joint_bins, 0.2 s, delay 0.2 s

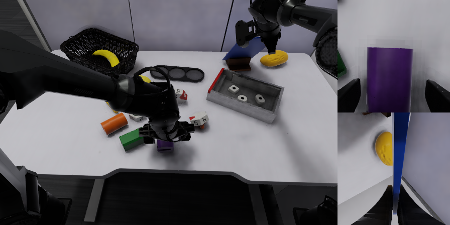R joints 18 123 -104 -46 56 -52, 535 -293 174, 54 -45 -71, 82 8 57, 4. L joints -62 102 -55 23 44 -82, 218 41 35, 26 4 -96, 13 -99 0, 71. Camera -93 16 536, 63 4 -77, 5 -100 -1

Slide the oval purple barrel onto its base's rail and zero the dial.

128 128 128 128 128 128 0 128 130 130 129 125 126 183
